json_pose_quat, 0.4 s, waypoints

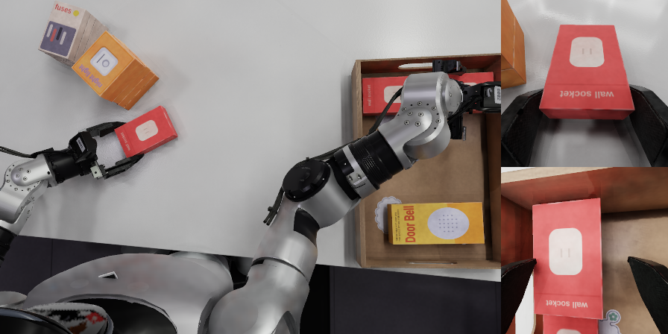R 295 -425 54, 15 -49 -86, -99 0 -17, 75. L 244 110 15, 40 -78 -47, -88 -48 4, 59. Camera 147 -198 740, 7 13 -99, 1 -99 -13
{"right": {"position": [0.295, -0.425, 0.054], "rotation": [0.121, 0.667, -0.696, 0.239], "gripper": 0.075}, "left": {"position": [0.244, 0.110, 0.015], "rotation": [0.278, 0.743, -0.429, 0.432], "gripper": 0.059}}

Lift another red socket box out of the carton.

{"right": {"position": [0.296, -0.410, 0.052], "rotation": [0.181, 0.685, -0.682, 0.181], "gripper": 0.076}, "left": {"position": [0.244, 0.111, 0.015], "gripper": 0.040}}
